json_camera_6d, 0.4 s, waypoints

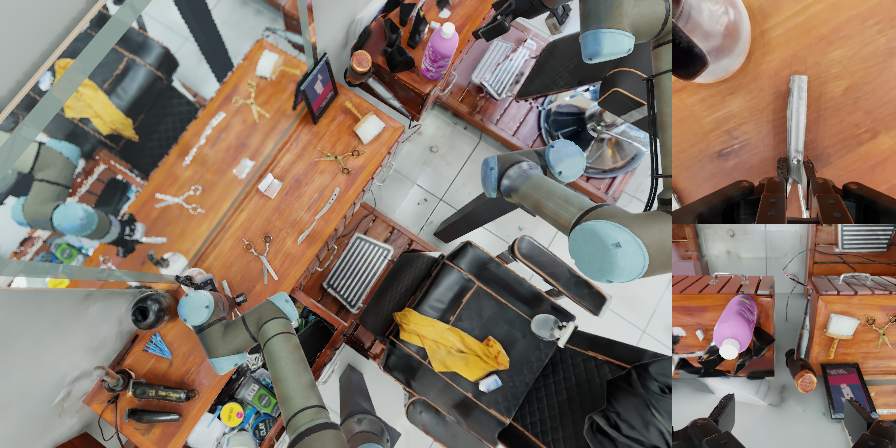R 341 -465 894, -40 -9 91, -58 80 -17, 87. L -312 245 1160, 0 19 98, 91 -41 8, 14. Camera 1221, 0 -19 -98
{"right": {"position": [0.341, -0.465, 0.894], "rotation": [0.712, 0.596, 0.371, -0.578, 0.797, -0.173], "gripper": 0.087}, "left": {"position": [-0.312, 0.245, 1.160], "rotation": [-0.414, -0.895, 0.168, 0.910, -0.406, 0.078], "gripper": 0.014}}

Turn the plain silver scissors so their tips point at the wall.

{"right": {"position": [0.341, -0.465, 0.894], "rotation": [0.712, 0.596, 0.371, -0.578, 0.797, -0.173], "gripper": 0.087}, "left": {"position": [-0.307, 0.249, 1.163], "rotation": [-0.781, -0.613, 0.123, 0.625, -0.767, 0.145], "gripper": 0.000}}
